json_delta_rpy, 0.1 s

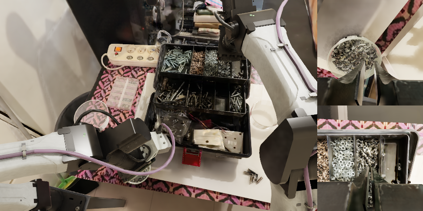R 529 -160 148, 60 -1 -80, 1 -100 1, 4. L 137 55 64, 5 -38 -93, -77 -60 21, 16. Camera 80 -86 646, 43 19 -88, 21 -97 -11

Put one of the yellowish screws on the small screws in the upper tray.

{"right": {"grip": 0.00}}
